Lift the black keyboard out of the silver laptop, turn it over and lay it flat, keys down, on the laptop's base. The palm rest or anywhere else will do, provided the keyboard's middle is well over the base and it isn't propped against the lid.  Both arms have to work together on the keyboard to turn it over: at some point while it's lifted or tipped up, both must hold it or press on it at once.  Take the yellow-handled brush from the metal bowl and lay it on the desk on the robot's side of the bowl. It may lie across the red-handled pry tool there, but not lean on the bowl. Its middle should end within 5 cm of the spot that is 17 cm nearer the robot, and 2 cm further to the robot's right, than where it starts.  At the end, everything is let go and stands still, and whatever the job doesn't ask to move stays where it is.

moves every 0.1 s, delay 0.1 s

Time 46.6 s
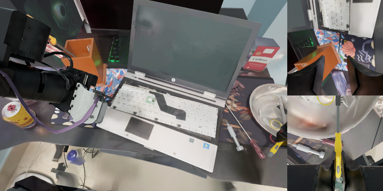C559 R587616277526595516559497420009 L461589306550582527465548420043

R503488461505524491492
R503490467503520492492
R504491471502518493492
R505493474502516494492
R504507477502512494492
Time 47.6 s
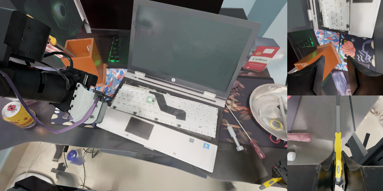C559 R584628257531595505540492409009 L461589306550582527465548420043

R511504514509505492492
R511501514508505493492
R511500513507504493492
R511500511507504493492
R511500510507504494492
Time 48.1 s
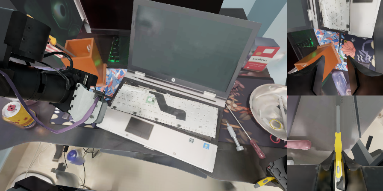C559 R585633259533594508539494408010 L461589306550582527465548420043

R510501508506504495492
R509501507505504495492
R508501507505503495492
R508500507505503495492
R508500508505503495492
R508500508505503495492
R508500508506504495492
R508500508506504495492
R508500508505504495492
R508499508505503495492
R508499508505504495518
R509500508505504495518
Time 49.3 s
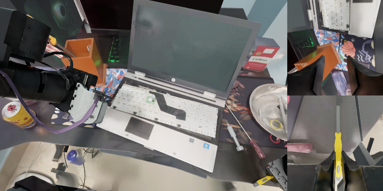C559 R585634259534594509539494408011 L461589306550582527465548420043

R509500508506504495515
R507500513508504496500
R506500514509503497500
R506500514509503497500
R506493514509503497505
R505485514509504497505
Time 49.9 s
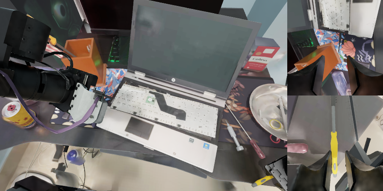C559 R586633257535593506540491409026 L461589306550582527465548420043

R505463513509504497509
R504442511508504498507
R504422509508504497508
R503416499506504498505
R500443489501504499500
